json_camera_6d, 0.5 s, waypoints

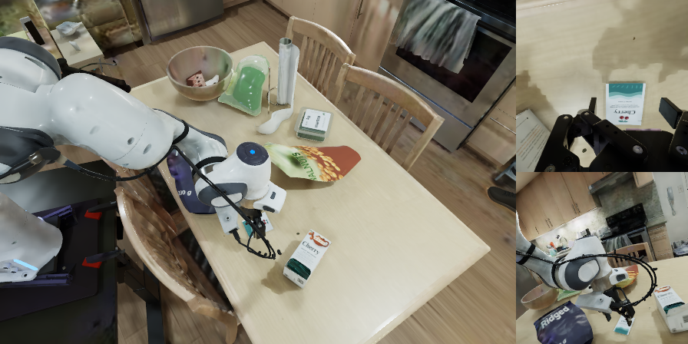R -22 157 953, -3 57 82, -39 -76 52, 88. Camera 915, 0 -58 -82
{"arm": {"position": [-0.022, 0.157, 0.953], "rotation": [-0.921, 0.300, -0.249, -0.388, -0.762, 0.519], "gripper": 0.088}}

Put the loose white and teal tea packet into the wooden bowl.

{"arm": {"position": [-0.002, 0.149, 0.964], "rotation": [-0.912, 0.334, -0.238, -0.410, -0.745, 0.525], "gripper": 0.088}}
